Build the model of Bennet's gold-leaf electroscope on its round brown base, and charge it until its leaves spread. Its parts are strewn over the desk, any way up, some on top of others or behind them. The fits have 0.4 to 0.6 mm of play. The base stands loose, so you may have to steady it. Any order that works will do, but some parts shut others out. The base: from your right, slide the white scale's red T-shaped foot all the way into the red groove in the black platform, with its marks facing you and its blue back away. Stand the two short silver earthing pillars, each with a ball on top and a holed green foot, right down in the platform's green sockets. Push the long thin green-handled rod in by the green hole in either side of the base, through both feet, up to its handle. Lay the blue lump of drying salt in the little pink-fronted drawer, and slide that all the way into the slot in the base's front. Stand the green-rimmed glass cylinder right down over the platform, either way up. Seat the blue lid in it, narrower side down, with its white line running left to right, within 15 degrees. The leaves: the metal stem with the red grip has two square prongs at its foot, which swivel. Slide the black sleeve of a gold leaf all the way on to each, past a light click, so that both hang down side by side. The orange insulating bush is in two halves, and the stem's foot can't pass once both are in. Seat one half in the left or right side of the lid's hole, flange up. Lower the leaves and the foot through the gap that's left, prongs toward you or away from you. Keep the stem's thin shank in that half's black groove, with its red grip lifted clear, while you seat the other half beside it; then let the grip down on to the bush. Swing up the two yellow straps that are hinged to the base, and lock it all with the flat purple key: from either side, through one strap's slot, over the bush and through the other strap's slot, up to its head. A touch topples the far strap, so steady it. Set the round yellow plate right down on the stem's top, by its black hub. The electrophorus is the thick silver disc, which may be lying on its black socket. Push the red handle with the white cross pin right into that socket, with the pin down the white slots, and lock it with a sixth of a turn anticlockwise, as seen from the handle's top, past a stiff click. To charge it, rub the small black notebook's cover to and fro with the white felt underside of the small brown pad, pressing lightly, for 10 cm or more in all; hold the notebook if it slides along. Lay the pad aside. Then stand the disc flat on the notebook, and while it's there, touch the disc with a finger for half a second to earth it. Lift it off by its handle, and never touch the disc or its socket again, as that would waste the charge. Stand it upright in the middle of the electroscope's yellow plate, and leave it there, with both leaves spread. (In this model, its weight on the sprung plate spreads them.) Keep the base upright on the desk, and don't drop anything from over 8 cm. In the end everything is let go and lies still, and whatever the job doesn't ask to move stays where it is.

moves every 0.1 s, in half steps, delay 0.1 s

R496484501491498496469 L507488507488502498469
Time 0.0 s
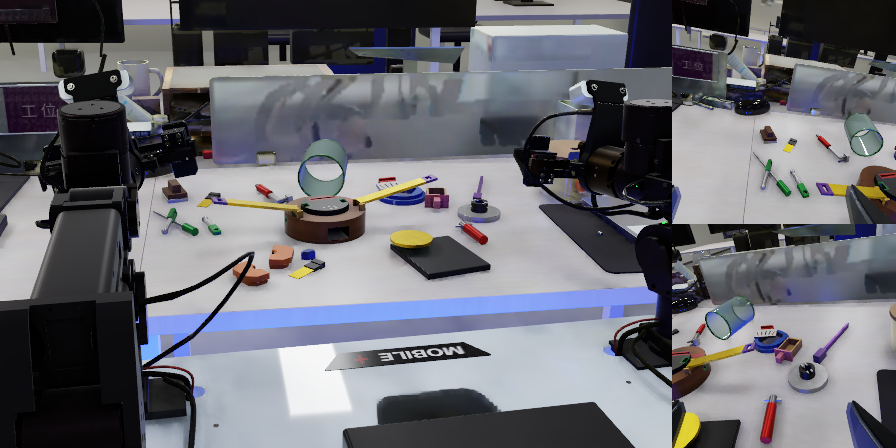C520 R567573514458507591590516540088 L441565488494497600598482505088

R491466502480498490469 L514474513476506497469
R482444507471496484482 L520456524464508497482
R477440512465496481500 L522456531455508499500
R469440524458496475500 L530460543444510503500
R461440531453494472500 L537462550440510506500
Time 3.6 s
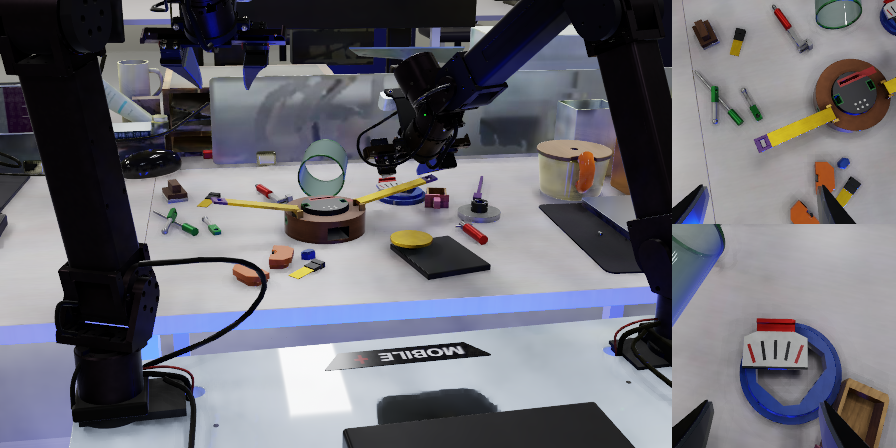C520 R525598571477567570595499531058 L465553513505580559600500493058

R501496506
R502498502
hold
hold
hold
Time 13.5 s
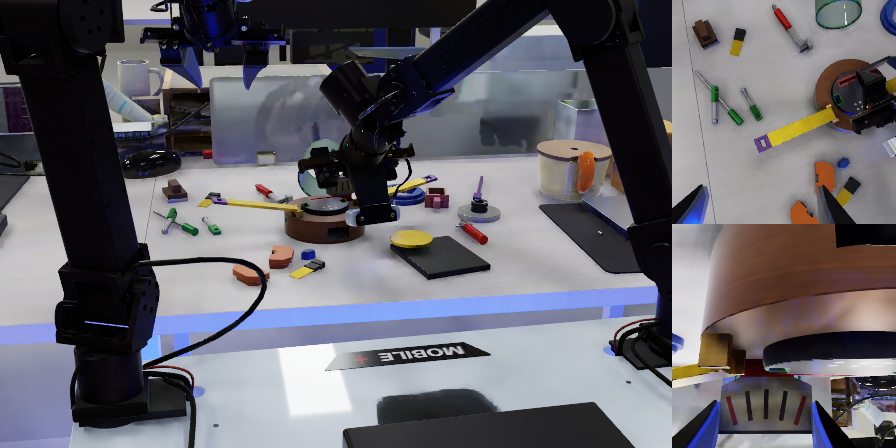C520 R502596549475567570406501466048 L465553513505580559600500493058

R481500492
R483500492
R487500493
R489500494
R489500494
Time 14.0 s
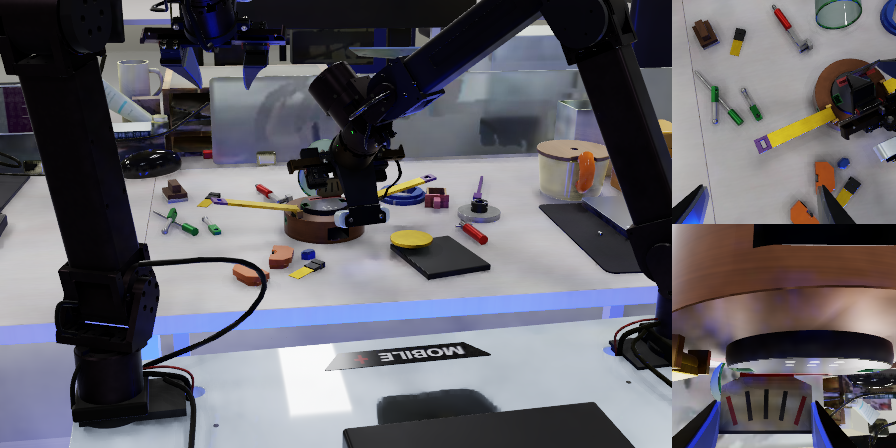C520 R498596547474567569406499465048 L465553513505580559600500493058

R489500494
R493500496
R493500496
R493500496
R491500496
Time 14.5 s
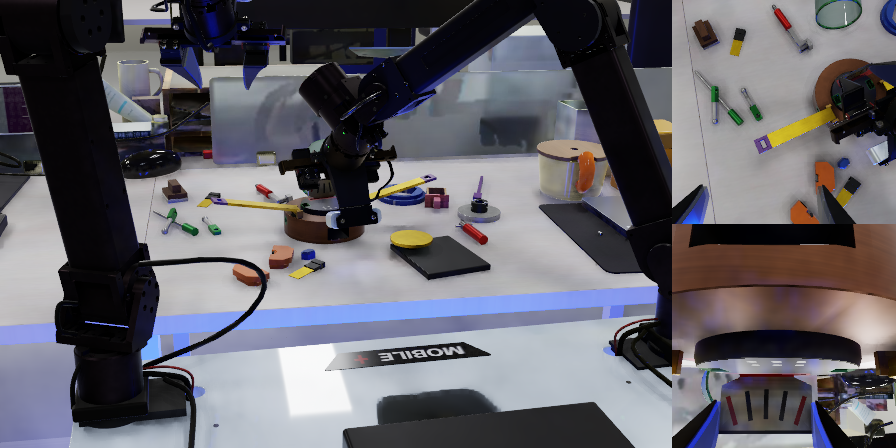C520 R495596546474567569406500465048 L465553513505580559600500493058

R491500496
R489500496
R489500494
R491500496
R491500494
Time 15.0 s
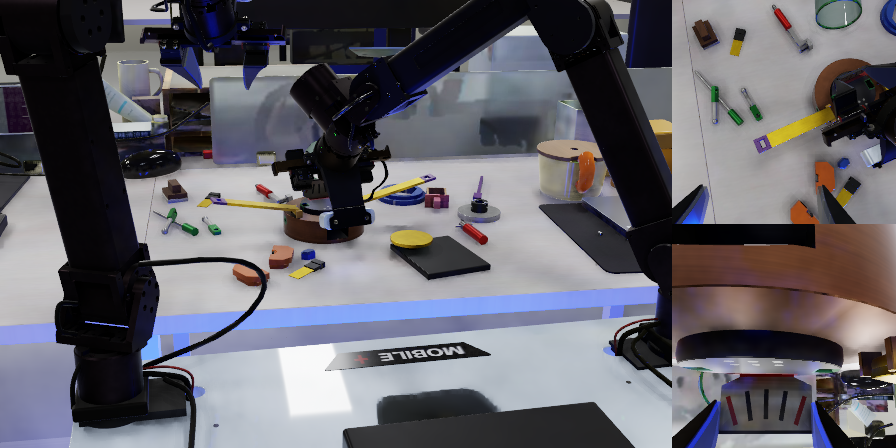C520 R493596546476567570406501466048 L465553513505580559600500493058

R491500494
R491500494
R493500494
R491500494
R493500496
R493500496
R495500497
R495500497
R495500497
R496500497
R496500497
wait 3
R498500498498500502514
R498500498498500502513
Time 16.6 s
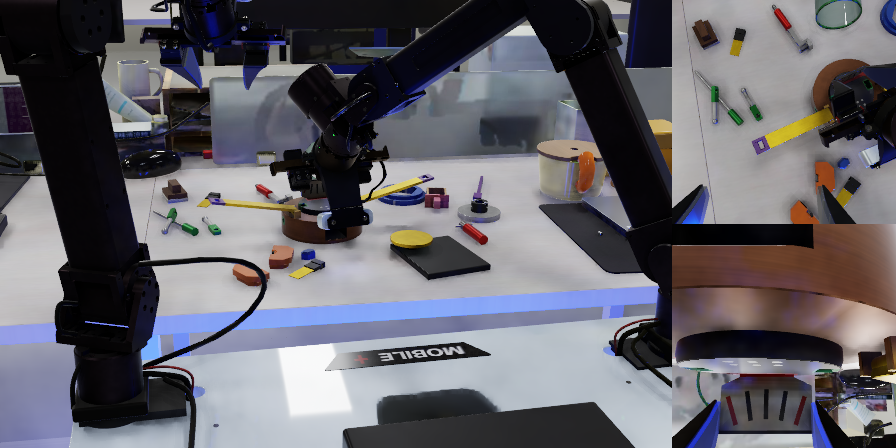C520 R493596546475567570406500466049 L465553513505580559600500493058

R500500498498500500511
R507500504
R507500504
R507500504
R507500504
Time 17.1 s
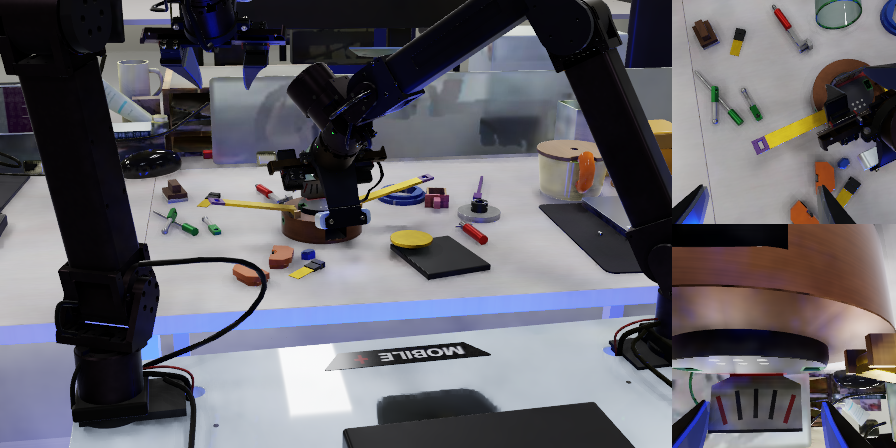C520 R491596545473568568406499465060 L465553513505580559600500493058

R507500504
R505500503
R505500503
R505500505
R505500505
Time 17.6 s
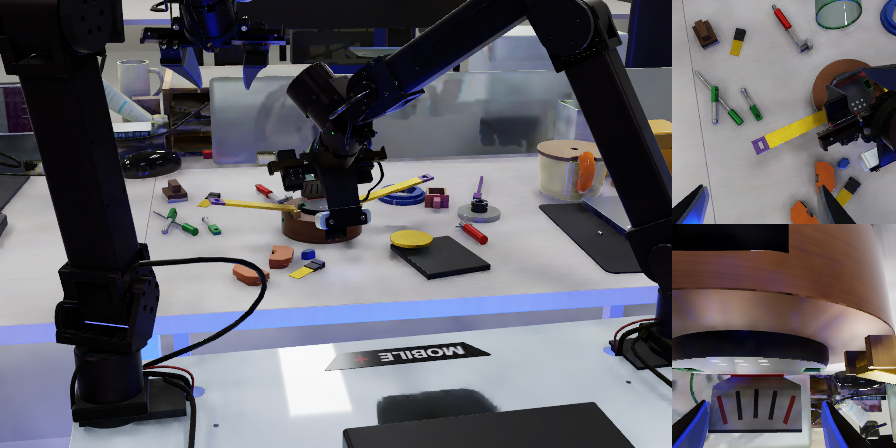C520 R492596545474568568406499465060 L465553513505580559600500493058

R504500503
R504500503
hold
hold
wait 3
R507488487 L500500500500500500470
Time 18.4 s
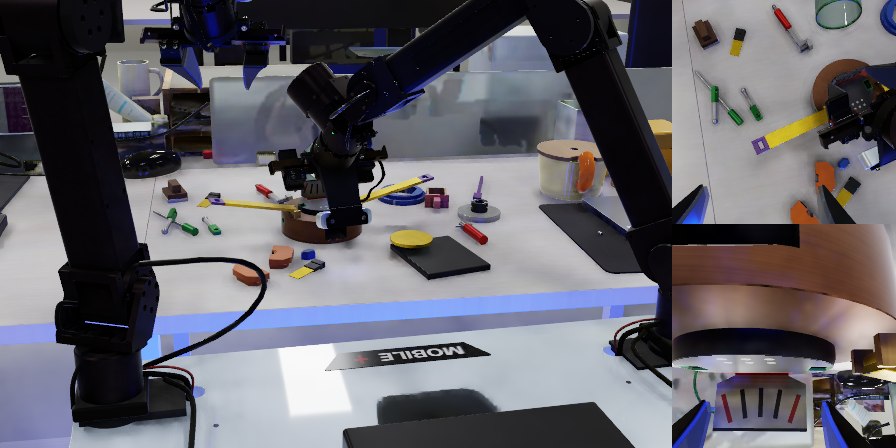C520 R492596545475568569406500466060 L465553513505580559600500493058

R511476474 L500500500500500500470
R517454465492504511500 L500500500500500500482
R520436463483506523500
R522434484463514540500
R518440502447518552500
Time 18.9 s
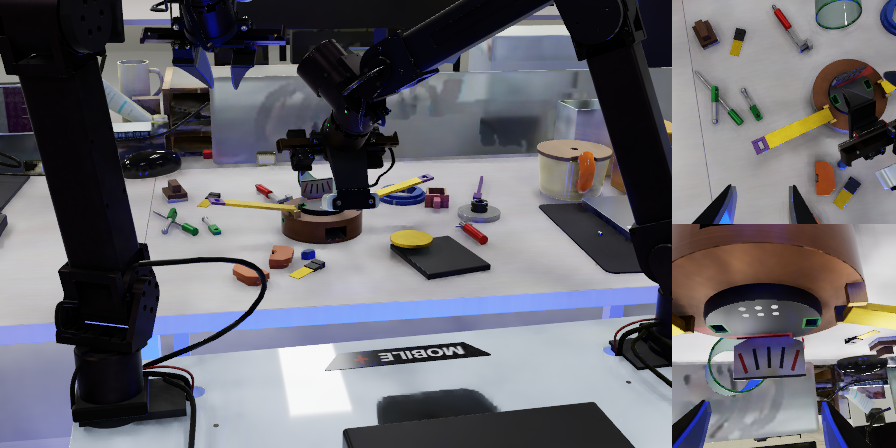C520 R495587539471570565406490469060 L465553513505580559600500493028

R527428509430524563500 L499512514492496498500
R529410500420526572500 L497526526486492497500
R534390482416528573500 L493572556467476493500
R539382469412528570500 L486608577449464488500
R545378458414526564500 L479630575446458487500
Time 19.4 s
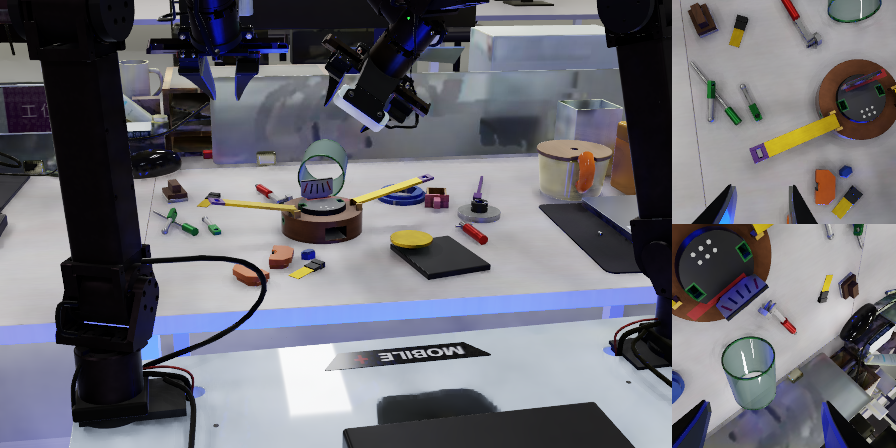C520 R503566542444575535422438511060 L465561522501588548600497502028

R547374450416522561500 L476626556449458488500
R543384448424516552500 L475620542453458488500
R537392446432512545500 L470624535455458491500
R543388441434510544500 L474602519463466492500
R548378436432508545500 L480578508471474494500
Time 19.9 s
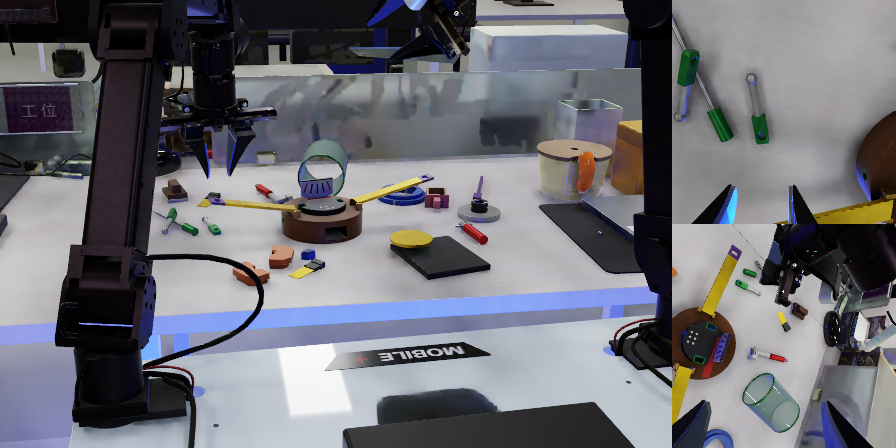C520 R514539535420559509458433561060 L459592536498599511594497535028

R538394442443504539500 L490536500484486497500
R528418451453502531500 L499512494492494498500
R513456468472498517500 L502498492
R502476478486496509500 L501498494
R498490487495496505500 L501498494
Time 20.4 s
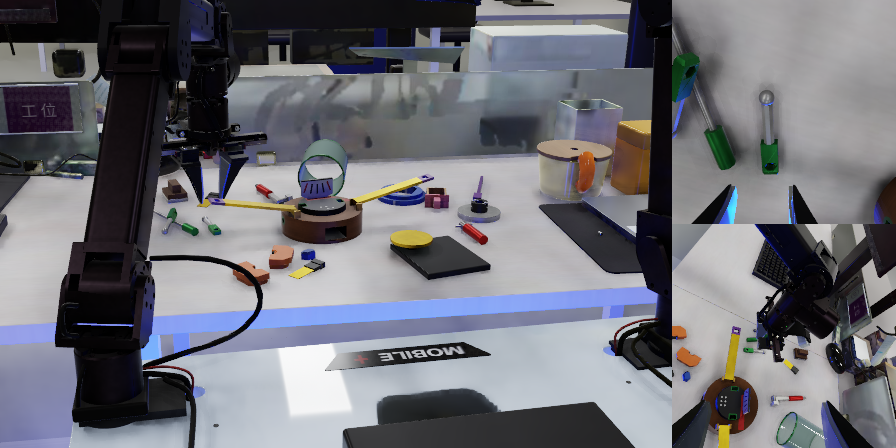C520 R522520527409541498475448582060 L456599537499600503590500543028

R498494489495496505500 L501498494
R498492489497496505500 L501498496
R496492489497496505500
R498494491
R499496496
